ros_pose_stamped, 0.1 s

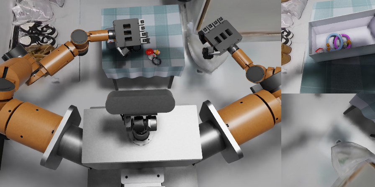R 450 -348 124, 8 8 -99, -99 8 -7, 34, tips -96 -77 145, -93 -111 149, -68 -127 147, -37 -90 43, -19 -109 36. L 482 11 103, 26 8 -96, 67 -74 11, 46, tips -94 73 150, -107 128 149, -73 136 151, -37 90 43, -19 109 34. Camera -219 0 1279, 34 -1 -94, -4 -100 -1
right_pose: {position: {x: 0.4502, y: -0.3476, z: 0.1237}, orientation: {x: -0.677, y: 0.734, z: 0.002, w: 0.056}}
right_gripper: {position: 0.0337}
right_thumb: {thumb_x: -0.0960, thumb_y: -0.0774, thumb_z: 0.1455}
right_index: {index_x: -0.0935, index_y: -0.1115, index_z: 0.1489}
right_middle: {middle_x: -0.0680, middle_y: -0.1266, middle_z: 0.1468}
right_ring: {ring_x: -0.0373, ring_y: -0.0904, ring_z: 0.0428}
right_little: {little_x: -0.0187, little_y: -0.1091, little_z: 0.0355}
left_pose: {position: {x: 0.4820, y: 0.0108, z: 0.1026}, orientation: {x: 0.922, y: 0.364, z: 0.135, w: 0.009}}
left_gripper: {position: 0.0455}
left_thumb: {thumb_x: -0.0940, thumb_y: 0.0733, thumb_z: 0.1495}
left_index: {index_x: -0.1069, index_y: 0.1285, index_z: 0.1492}
left_middle: {middle_x: -0.0731, middle_y: 0.1356, middle_z: 0.1506}
left_ring: {ring_x: -0.0369, ring_y: 0.0905, ring_z: 0.0425}
left_little: {little_x: -0.0187, little_y: 0.1092, little_z: 0.0340}

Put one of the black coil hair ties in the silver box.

right_pose: {position: {x: 0.4502, y: -0.3476, z: 0.1237}, orientation: {x: -0.677, y: 0.734, z: 0.001, w: 0.056}}
right_gripper: {position: 0.0325}
right_thumb: {thumb_x: -0.0963, thumb_y: -0.0774, thumb_z: 0.1455}
right_index: {index_x: -0.0938, index_y: -0.1119, index_z: 0.1489}
right_middle: {middle_x: -0.0679, middle_y: -0.1266, middle_z: 0.1469}
right_ring: {ring_x: -0.0372, ring_y: -0.0904, ring_z: 0.0432}
right_little: {little_x: -0.0187, little_y: -0.1092, little_z: 0.0357}
left_pose: {position: {x: 0.5118, y: 0.0376, z: 0.1107}, orientation: {x: 0.920, y: 0.337, z: 0.197, w: -0.034}}
left_gripper: {position: 0.0439}
left_thumb: {thumb_x: -0.0946, thumb_y: 0.0733, thumb_z: 0.1495}
left_index: {index_x: -0.1071, index_y: 0.1288, index_z: 0.1495}
left_middle: {middle_x: -0.0735, middle_y: 0.1362, middle_z: 0.1507}
left_ring: {ring_x: -0.0367, ring_y: 0.0905, ring_z: 0.0431}
left_little: {little_x: -0.0187, little_y: 0.1093, little_z: 0.0343}
